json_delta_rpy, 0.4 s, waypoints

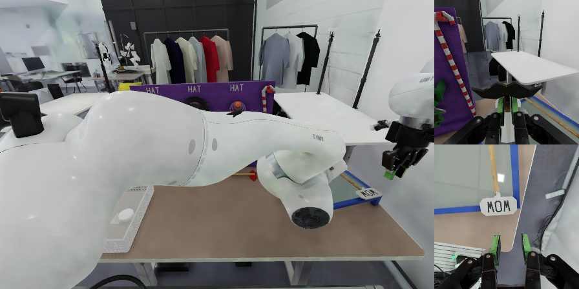R 420 -561 159, 0 1 -100, 23 -97 0, 32. L 505 -302 231, 94 -34 -3, -34 -94 0, 9. Camera -74 -17 558, 88 2 -48, 1 -100 -4

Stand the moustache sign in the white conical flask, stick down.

{"right": {"position": {"x": 0.0, "y": -0.1, "z": 0.0}, "grip": 0.40}, "left": {"position": {"x": 0.0, "y": -0.5, "z": 0.0}, "rotation": {"roll": 0.0, "pitch": -0.1, "yaw": 0.0}, "grip": 0.25}}
